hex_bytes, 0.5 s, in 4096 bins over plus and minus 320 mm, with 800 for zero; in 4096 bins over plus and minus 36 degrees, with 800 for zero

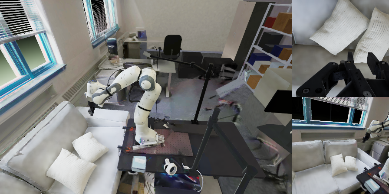R -488 875 954, -21 98 0, -5 -1 -100, 27. Camera 1506, 0 59 81, 100 0 0

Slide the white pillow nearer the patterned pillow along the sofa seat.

666949AF47696EEA96FFB
